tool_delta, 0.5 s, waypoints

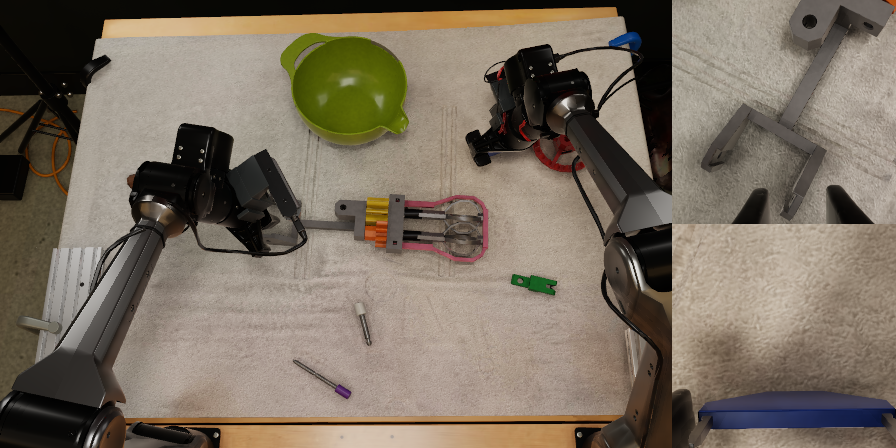R 206 942 505, -9 97 24, 93 0 37, 89. L -155 849 356, 36 91 23, 45 5 -89, 23. Camera 968, -6 93 37, 100 7 0

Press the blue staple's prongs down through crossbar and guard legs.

R500500500500501500447 L500500500500500500501
